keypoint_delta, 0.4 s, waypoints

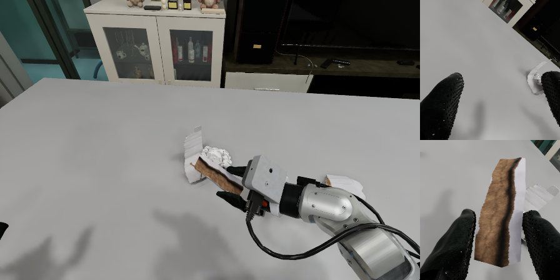R 43 317 213, -80 34 49, 38 -34 86, 39. L -315 312 109, 10 18 98, 79 -62 3, 65. Camera 451, 2 70 72, 100 -3 0

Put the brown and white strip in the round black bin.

R502501500516487536486513469 L564508590589440429630475497
